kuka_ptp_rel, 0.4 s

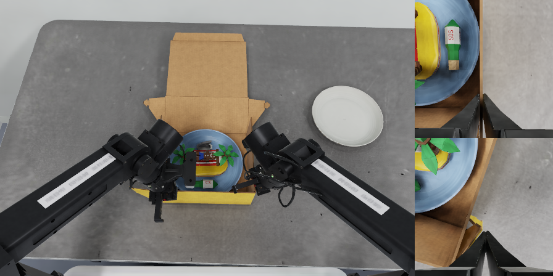R joints 36 88 65 -55 5 16, 261 -138 90, 19 5 -98, 31 -95 1, 0. L joints -38 93 72 -58 11 52, 236 74 98, 0 -26 -96, -100 2 -1, 3. Camera -1 -2 848, 45 0 -89, 0 -100 0

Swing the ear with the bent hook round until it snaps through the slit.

R: PTP_REL {A1 1.48, A2 1.61, A3 1.73, A4 -0.24, A5 0.39, A6 1.46}
L: PTP_REL {A1 -0.17, A2 -0.07, A3 -0.03, A4 -0.14, A5 0.10, A6 0.05}
L: GRIP(0.0)
